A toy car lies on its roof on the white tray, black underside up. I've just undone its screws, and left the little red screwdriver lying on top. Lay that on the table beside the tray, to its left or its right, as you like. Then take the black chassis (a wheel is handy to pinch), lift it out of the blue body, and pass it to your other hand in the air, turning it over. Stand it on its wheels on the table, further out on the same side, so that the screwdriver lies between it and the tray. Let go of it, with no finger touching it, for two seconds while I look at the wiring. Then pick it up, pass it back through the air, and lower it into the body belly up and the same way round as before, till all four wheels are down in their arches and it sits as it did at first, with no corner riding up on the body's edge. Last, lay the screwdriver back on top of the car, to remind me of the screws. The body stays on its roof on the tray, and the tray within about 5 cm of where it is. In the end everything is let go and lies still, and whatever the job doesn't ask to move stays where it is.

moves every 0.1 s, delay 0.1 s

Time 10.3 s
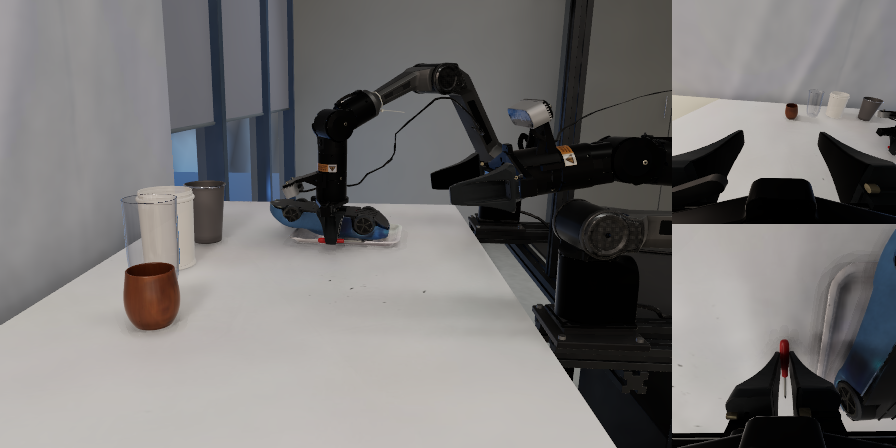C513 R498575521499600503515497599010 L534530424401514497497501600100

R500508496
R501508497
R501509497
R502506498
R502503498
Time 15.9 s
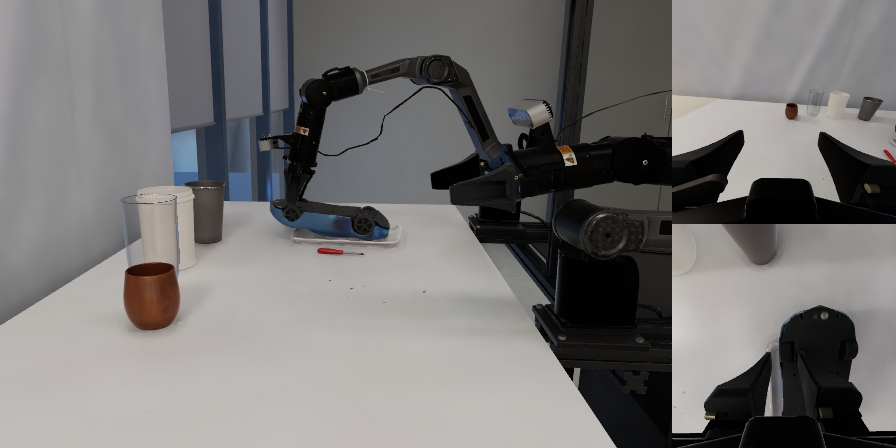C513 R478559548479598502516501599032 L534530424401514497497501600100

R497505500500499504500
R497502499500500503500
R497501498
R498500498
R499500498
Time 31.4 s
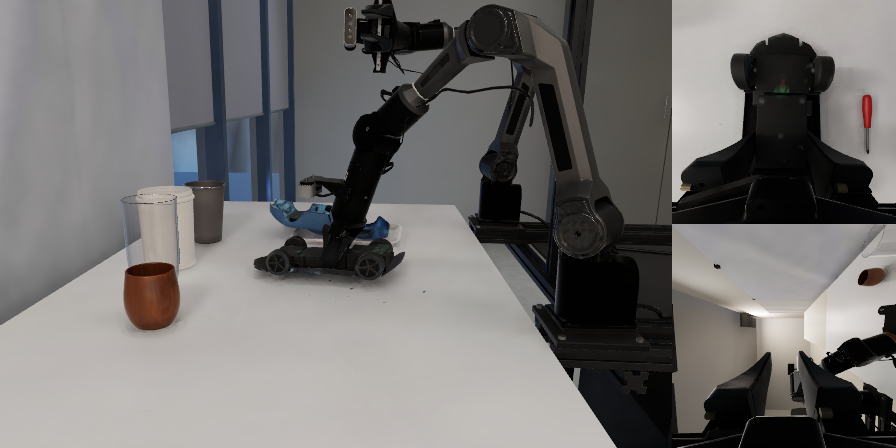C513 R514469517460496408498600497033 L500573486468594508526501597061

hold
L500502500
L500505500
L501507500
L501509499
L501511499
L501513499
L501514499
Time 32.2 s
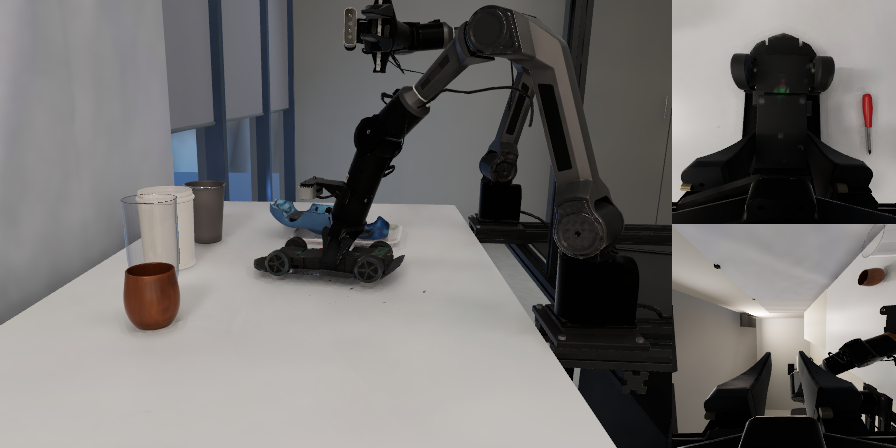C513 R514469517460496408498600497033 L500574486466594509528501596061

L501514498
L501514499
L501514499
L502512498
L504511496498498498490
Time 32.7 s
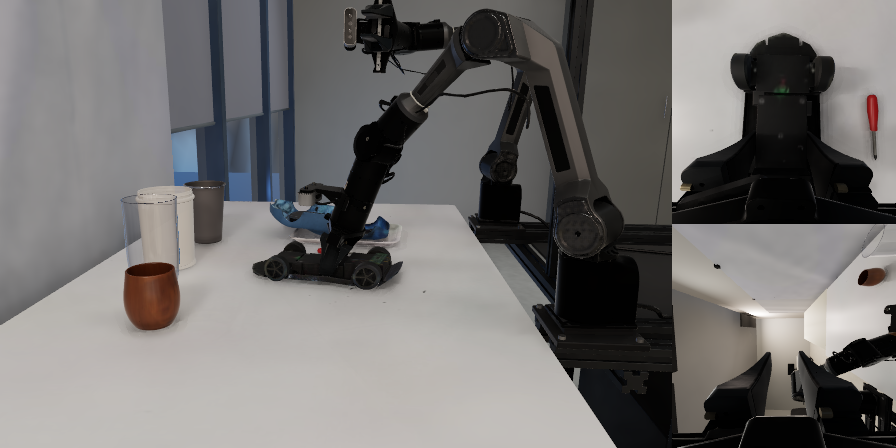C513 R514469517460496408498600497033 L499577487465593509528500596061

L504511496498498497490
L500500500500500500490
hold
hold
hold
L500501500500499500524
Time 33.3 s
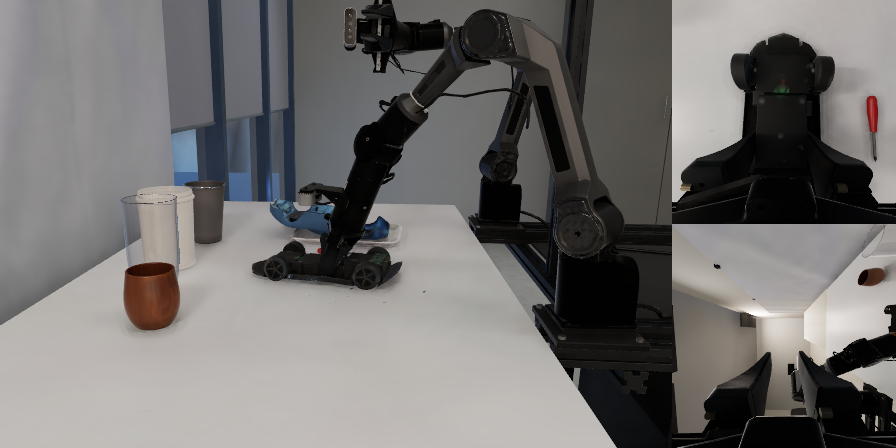C513 R514469517460496408498600497033 L499577487465593509527500596061

L500501500500499500524
L500501500500500500520
L501502499
L501502499
L501502498
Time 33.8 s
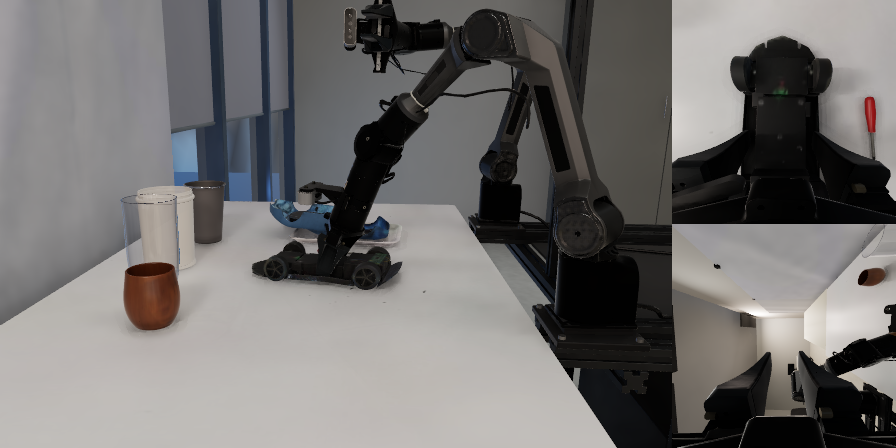C513 R514469517460496408498600497033 L499576487464593510528500596083

L501502498
L503491498
L506479498
L508470497
L508466497
L506477498
L504488499
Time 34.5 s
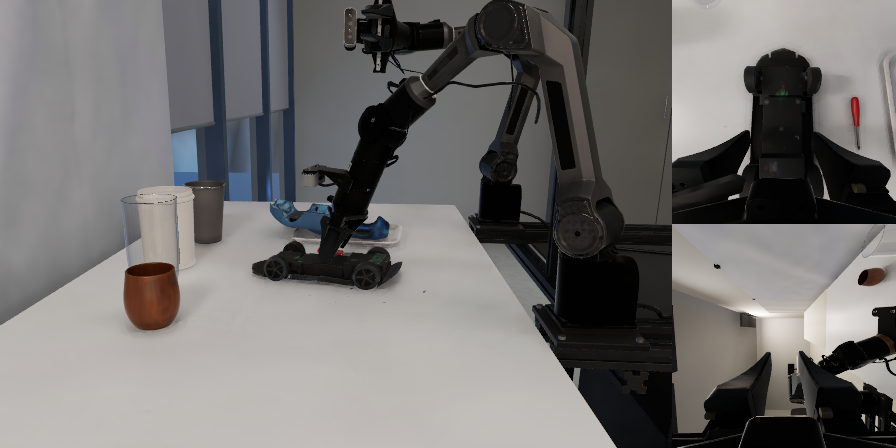C513 R514469517460496408498600497033 L500568486463593510528501596083

L503496500
L502499500
L501498500
L501498500
hold
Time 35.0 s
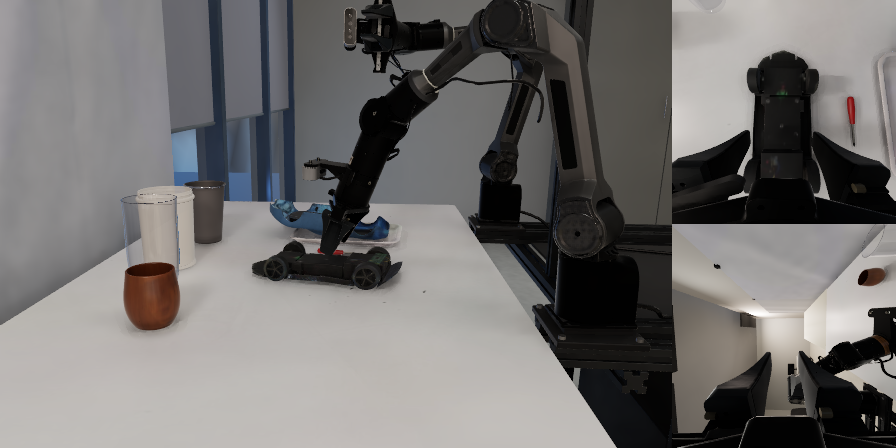C513 R514469517460496408498600497033 L501566486464593510528501596083

hold
hold
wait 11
L497509501
L494515502500499501500
L492519503
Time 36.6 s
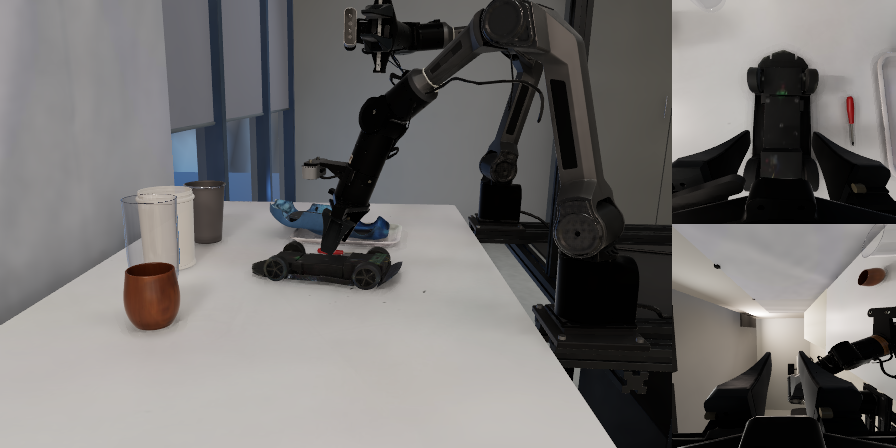C513 R514469517460496408498600497033 L501566486465593509528501596083

L492520504
L494515502
L496513502
L497512501
L497514501
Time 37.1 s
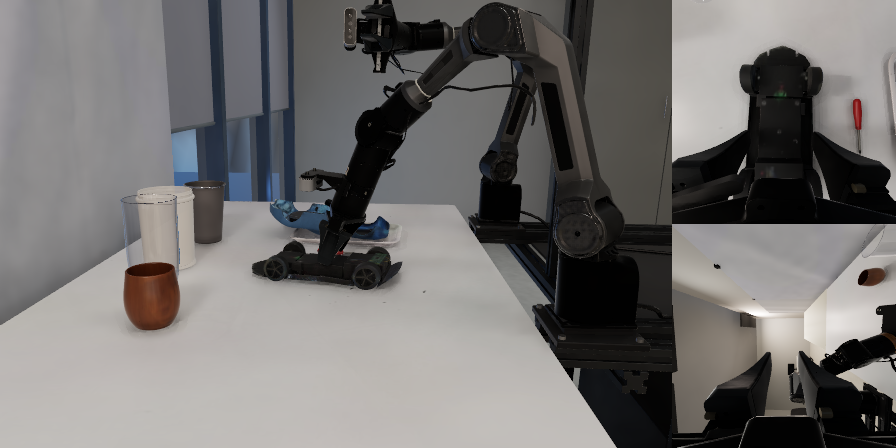C513 R514469517460496408498600497033 L499571488464593510527500596083

L499515500
L500516499
L500516498
L501514497
L502511498
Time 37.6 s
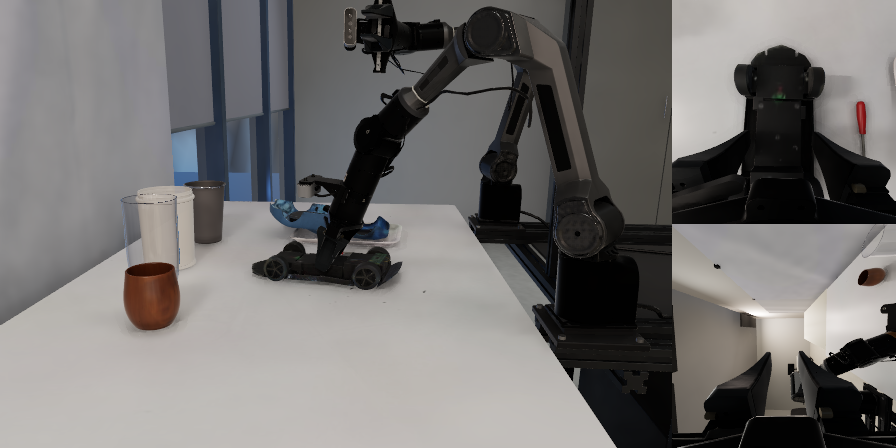C513 R514469517460496408498600497033 L498574488463593510527500596083

L502509497
L502509497
L502508497
L502508498
L501507498
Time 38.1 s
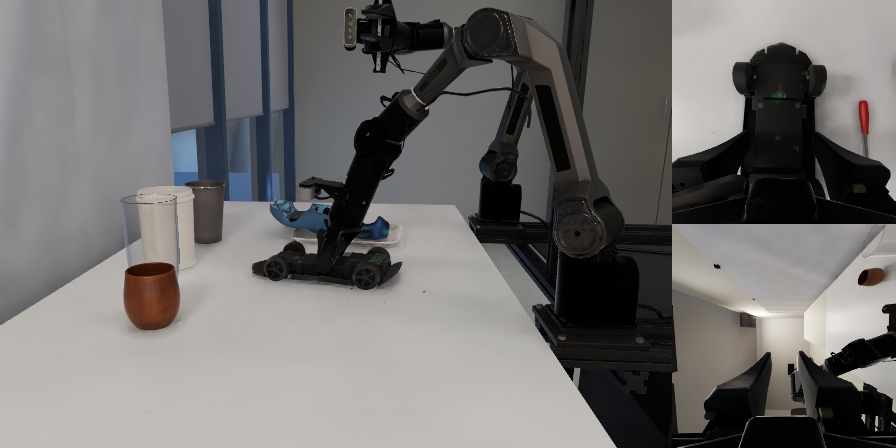C513 R514469517460496408498600497033 L498575488463593510527500596083

L501504499
L500502499
hold
hold
L500501499500500501460
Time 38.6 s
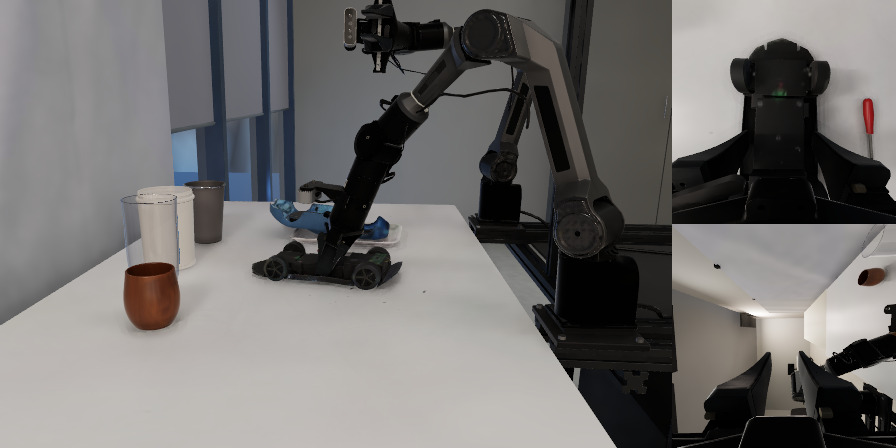C513 R514469517460496408498600497033 L498576488464593510527501596083

L500501499500500501460
L500500499500500500460
L500499501500500500460
L500499501500500500460
L500500501500500500460
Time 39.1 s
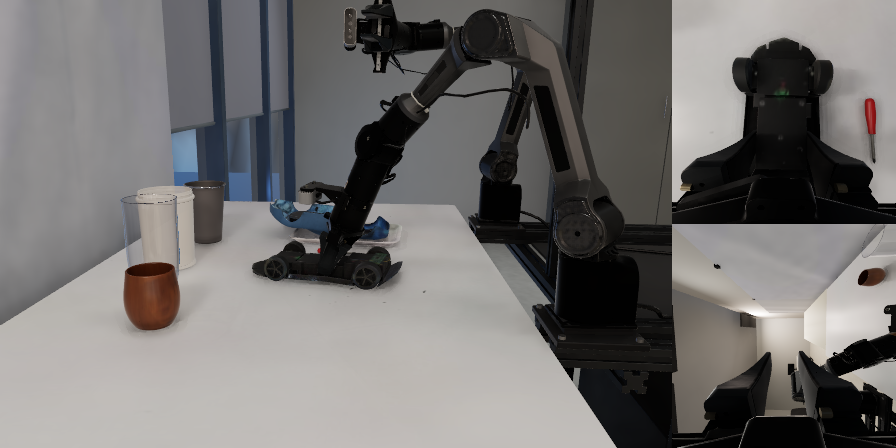C513 R514469517460496408498600497033 L498576487463592509527501596061

L501480501
L501461501501500500490
L503444502505500499490
L503431507510500500490
L506429511518500499490
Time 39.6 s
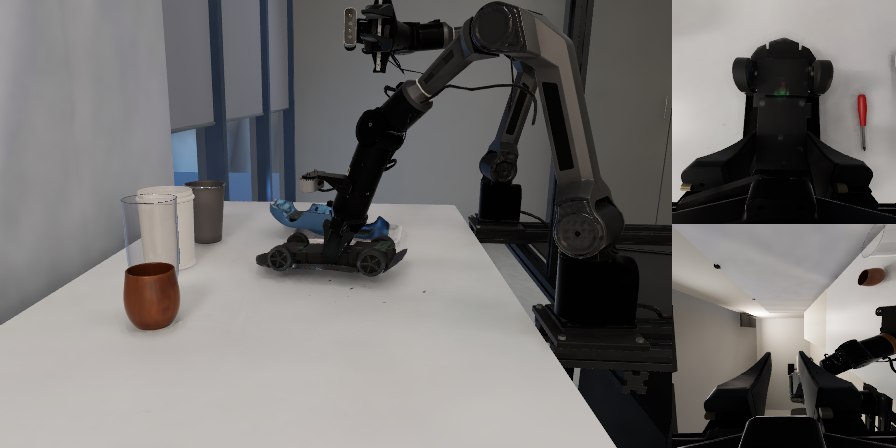C513 R514469517460496408498600497033 L500569486466594509527500596061

L511432511522500497490
L514438511525500496490
L516442512526500496490
L516444513526500496490
L518446511526501496490
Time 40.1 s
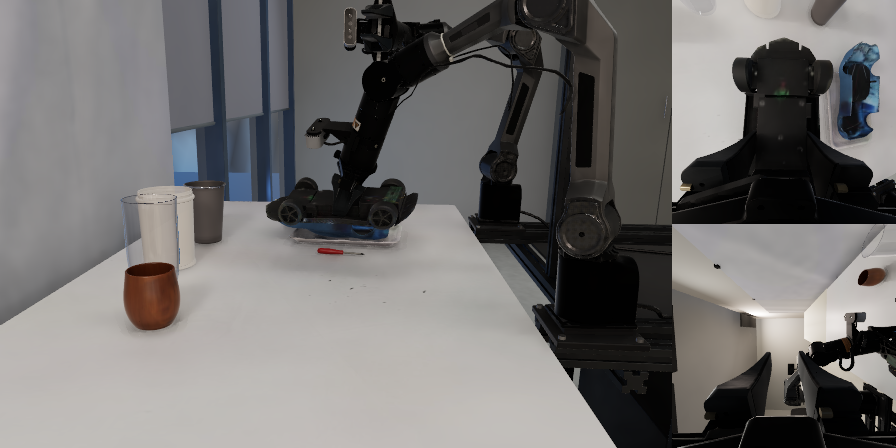C513 R514469517460496408498600497033 L505547490472590535525472593061

L519448511526501496490
L520447511527501496490
L520446511527501496490
L520446511527501495490
L520445511527501495490
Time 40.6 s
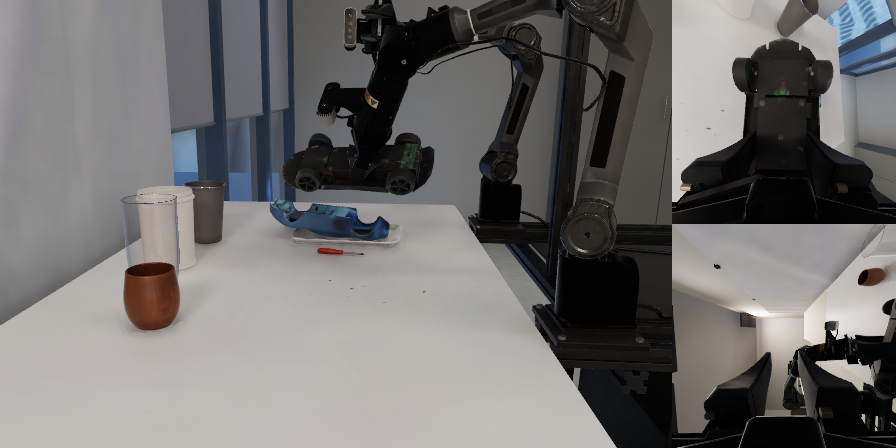C513 R514469517460496408498600497033 L512530493479576562521442578061

L521445511527501495490
L521444511527501496490
L522443511527501496490
L522443511528501496490
L523442510528501496490
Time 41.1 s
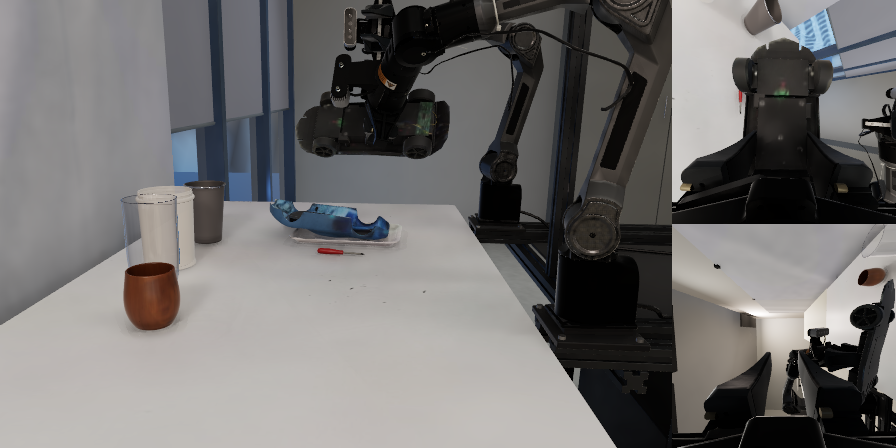C513 R514469517460496408498600497033 L519513496483554583513418556061

L524442510528502496490
L524441509528502496490
L524441509528502496490
L524440508528502496490
L523446513525502497490
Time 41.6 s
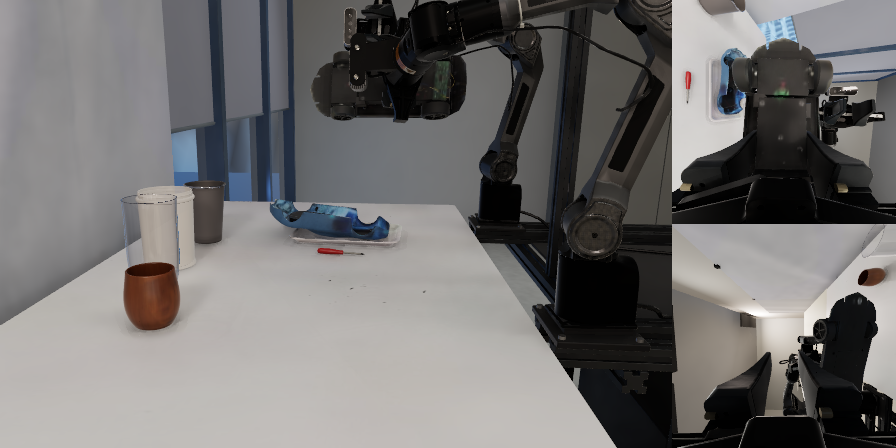C513 R514469517460496408498600497033 L525496499485526595504404527061

L523452519522502498490
L518465515516502500490
L511475508510501501490
L505481502507500502490
L504483500505500503490
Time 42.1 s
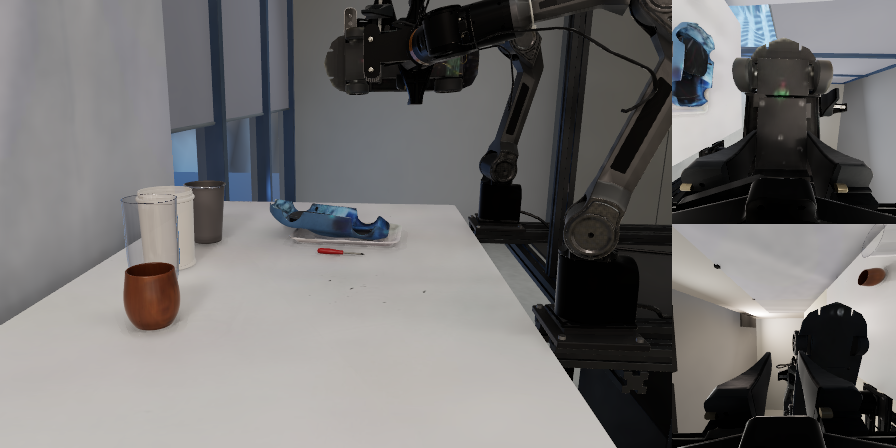C513 R514469517460496408498600497033 L531487504486509599499400509061

L505483500505500503490
L506483500505501503490
L505485500504501502490
L503490500503501501490
L503493500
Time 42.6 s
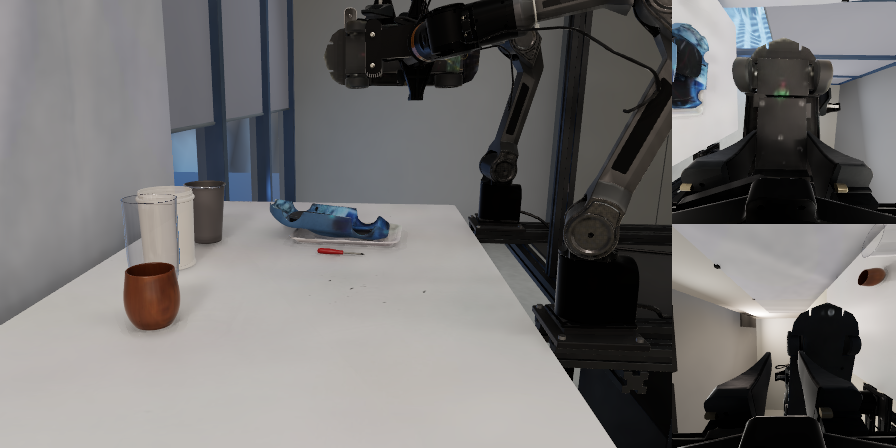C513 R514469517460496408498600497033 L531484503485506599500400506061

L502495500
L502496500
L502497500
hold
hold
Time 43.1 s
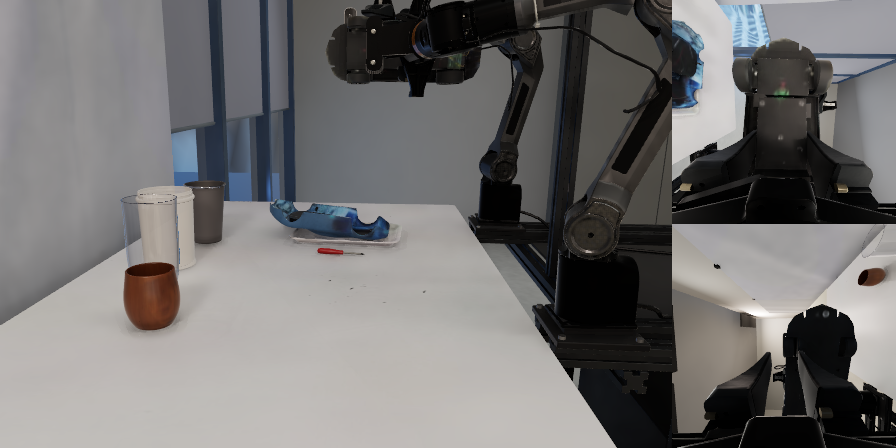C513 R514469517460496408498600497033 L532483504486505599501400505061

hold
hold
R497501494499500500496
R494502490
R492503488498501499500
R492503490
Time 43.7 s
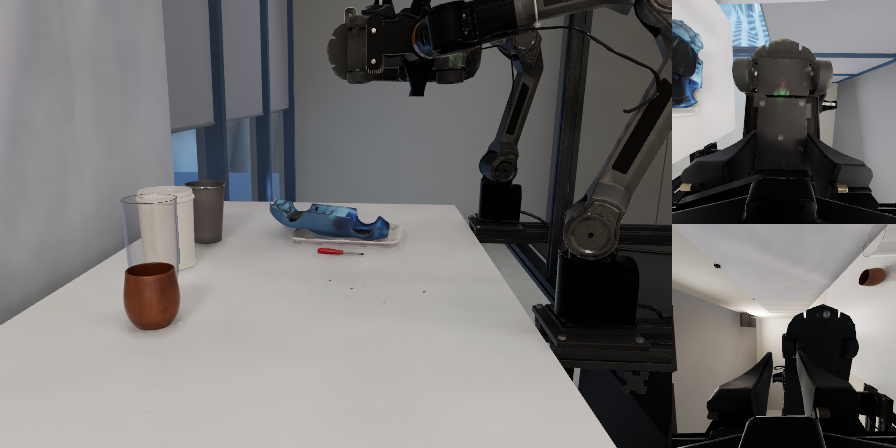C513 R514469516460496408497600497030 L532483504486505599501400505061

R493503491
R494502491
R494502492
R495502494
R495501496
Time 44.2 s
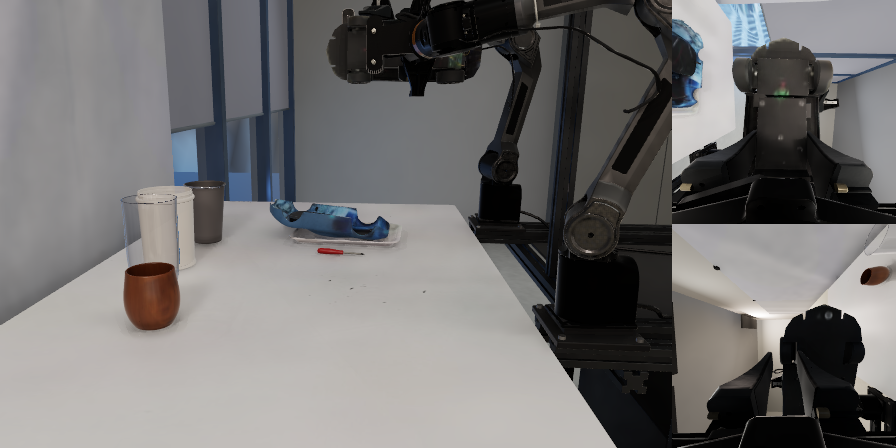C513 R513470513459496409498600496030 L532483504486505599501400505061

R496500497
R496500498
R496499495500500500489
R495499492500500500489
R495499491500500500494
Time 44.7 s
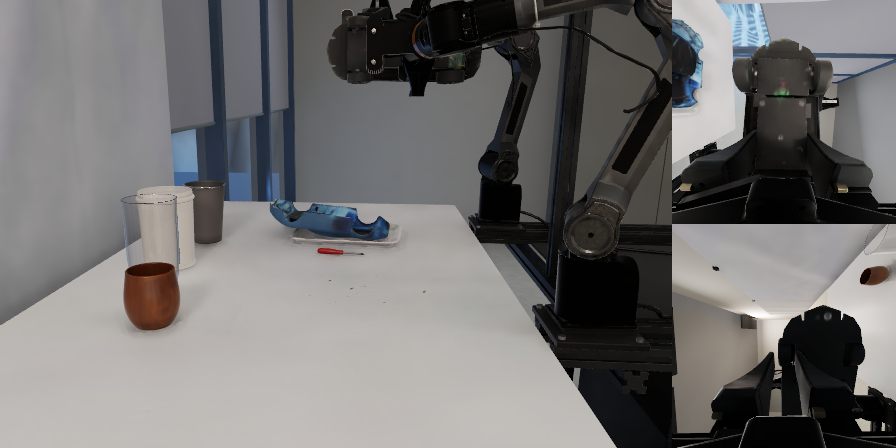C513 R512470512459496409499600496022 L532482504486505599501400505061

R496499494
R497499497
R498498498
R498498498
R498498498
R498498498
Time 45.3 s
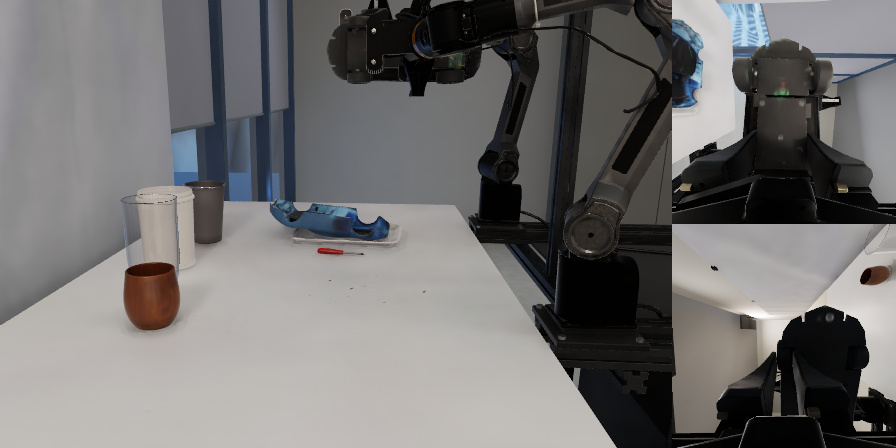C513 R511471510459496409499600496020 L532482504486505599501400505061

R499499499499500501480
R499499500499500500480
R500500500500500500483
R500500500500500500483
R500500500499500500483
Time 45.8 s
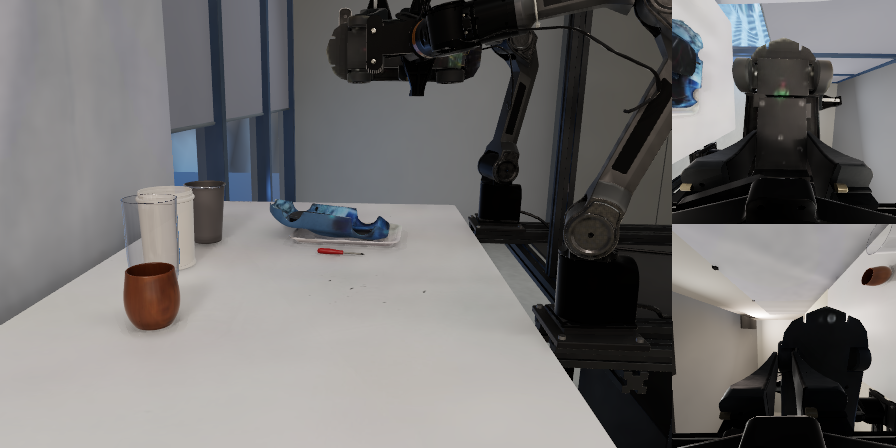C513 R511470510459496409498600496017 L532482504486505599501400505061

hold
hold
hold
hold
L500501500500500500524
L500500500500500500524
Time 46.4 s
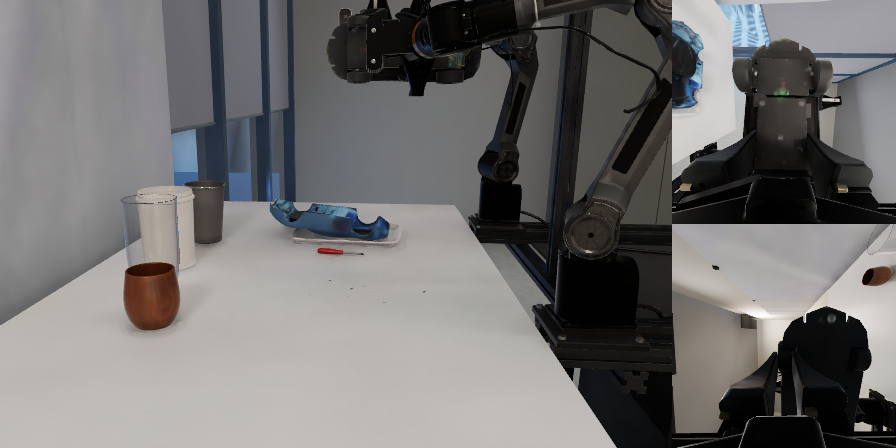C513 R511470510459495409498600496017 L532482503486505599502400505062

L500501500500500500520
L499502501
L499502501
L499502500
L499502500
R502502505502500500490 L501501486500494500500
R503503510 L503501471500488500500
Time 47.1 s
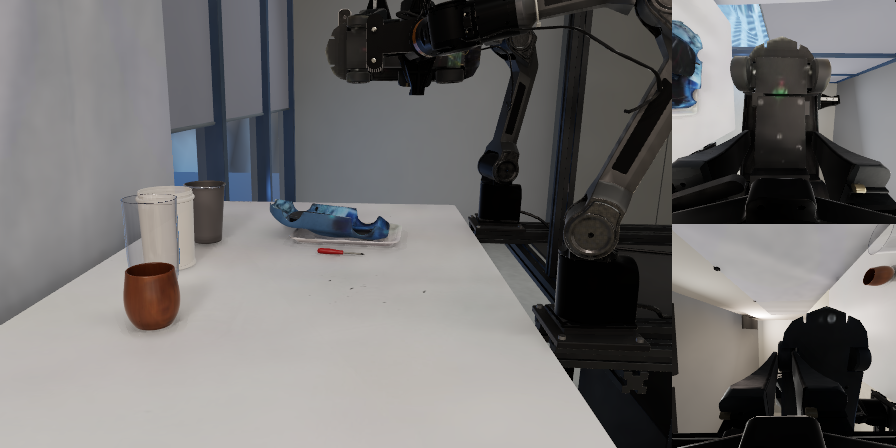C513 R511470510459495409498600495017 L532482503486504599502400504083

R504503510 L503501470500488500500
R499511513509499499490 L498504468499484499500
R493521516516499499490 L495507466499481498500
R489527518521499498490 L492510465498478497500
R485531518523499497490 L491512466498477497500
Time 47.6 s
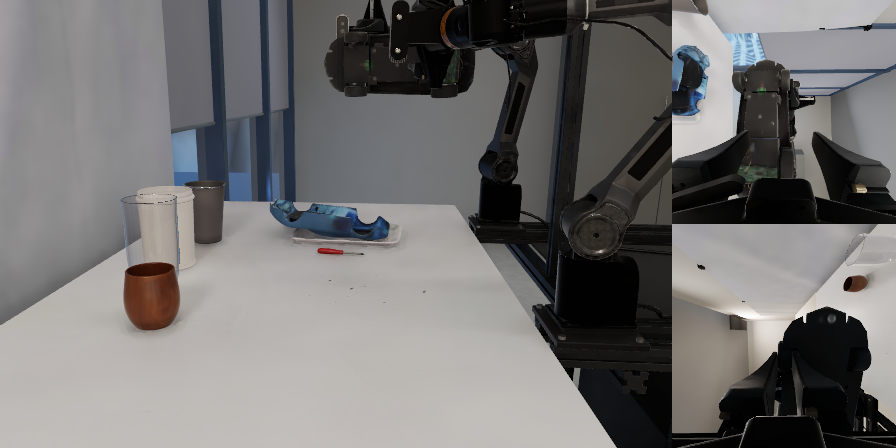C513 R509477515459508409500600508017 L534478491469500595504400502083

R484533519523500497490 L489512467498476497500
R483533519523500497490 L489512467498475497500
R483533519523500497490 L488512467497475497500
R482532520523500497490 L488511466497475497500
R482533520524501497490 L490511476498482497500
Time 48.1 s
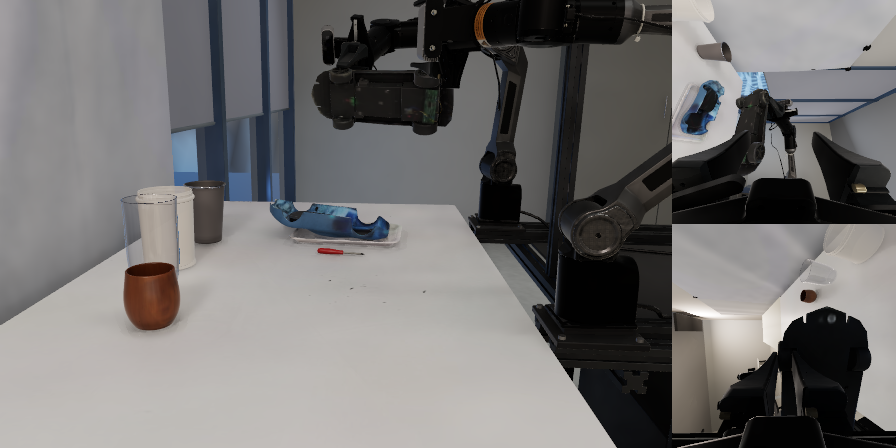C513 R502493521461539417504591540017 L533479480443501582503400503083

R481533521524501497490 L491511485498489498500
R481533520524501497490 L493510492498494498500
R482533519524501497490 L493511495498496498500
R483532519524501497490 L494510495498497498500
R482532519524501497490 L495510496498497499500
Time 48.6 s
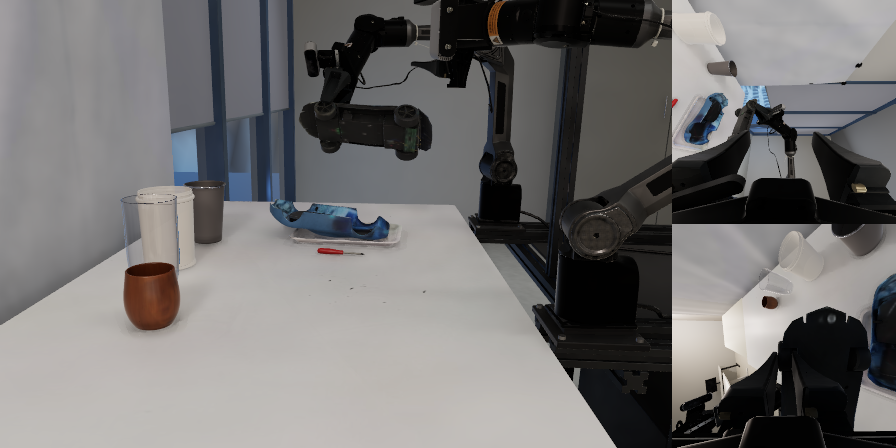C513 R495509530464566434509572568017 L532479476435501576502400503083

R481532520524501498490 L496508497498498499500
R481532521524501498490 L497505498
R481532521525501498490 L498502498
R480532522525501499490
R480532522525501500490
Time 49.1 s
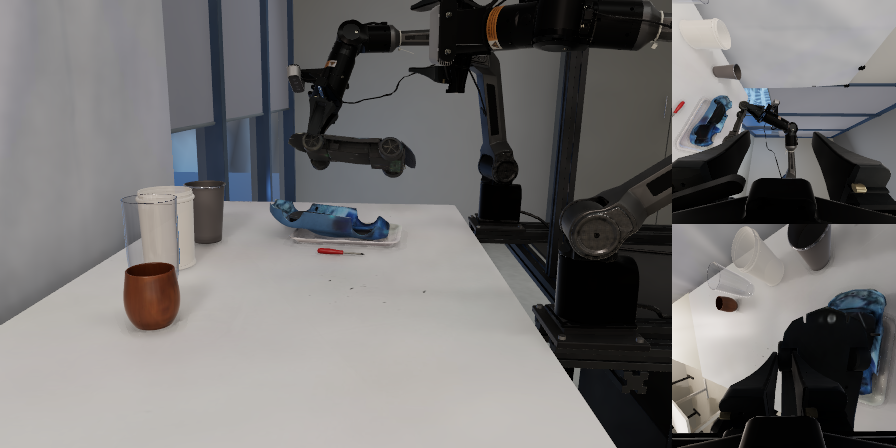C513 R488524537469586460513546588017 L531481475433503574501400504083

R480532523525501500490
R479531522525501500490 L501500502
R477531521524501500490
R482522517518501501490
R486522514514500501490
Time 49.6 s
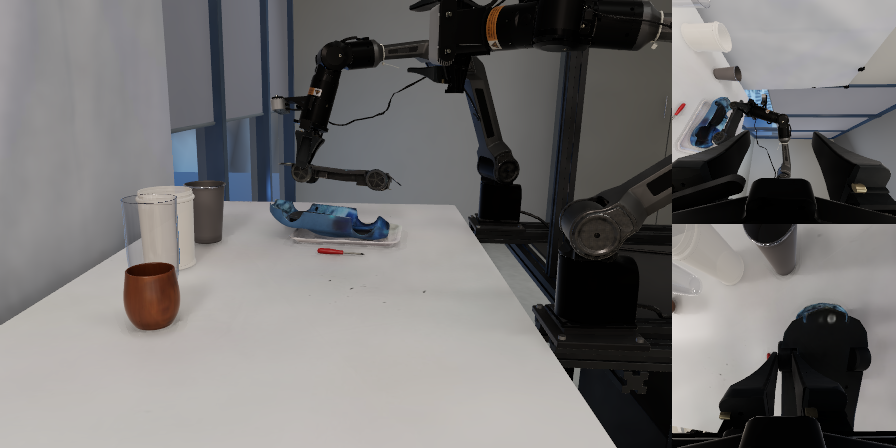C513 R482541544474596489514515598017 L531481474433503574501400505083

R488521510510500501490
R487520509509500501490
R490514507506500501490
R492511506504500502490
R492508504503499503490
